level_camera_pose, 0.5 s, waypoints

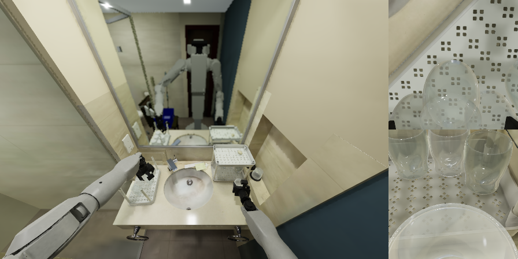R 350 875 418, 9 39 91, 99 0 -10, 71. L -369 813 452, 4 100 -2, -66 1 -75, 75. Base. Camera 983, 0 61 79, 100 0 0
R587719354509539591599500490071 L408703363504600498434501425075 B500500500

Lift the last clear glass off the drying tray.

R587719355509539591599500490057 L393705358501600500434501425076
